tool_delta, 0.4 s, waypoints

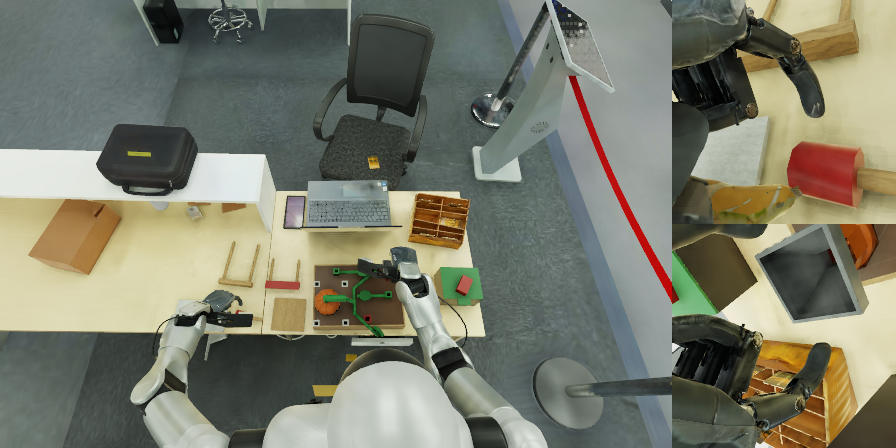R 186 1150 427, 0 100 2, 2 -2 100, 74, tips 23 93 133, 19 173 136, 2 107 74, -20 110 78, -39 109 74. L -365 1251 296, 15 96 -23, -12 -22 -97, 48, tips 55 -105 119, 62 -159 129, 28 -105 68, 7 -114 72, -12 -119 68. Camera 1291, -1 89 46, 100 1 0

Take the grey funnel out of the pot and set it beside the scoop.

R502500520499500501504t500500500i500499500m500500500r500500500 L500500500500500500503i500500500
